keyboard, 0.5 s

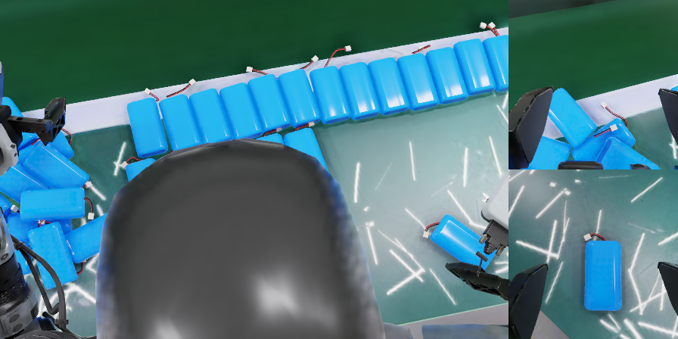R 235 692 168, -50 79 35, 60 2 80, 82. L -252 662 309, 11 60 79, 99 -3 -11, 82. Camera 751, 0 94 33, 100 0 0

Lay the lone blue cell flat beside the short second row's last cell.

R> f6
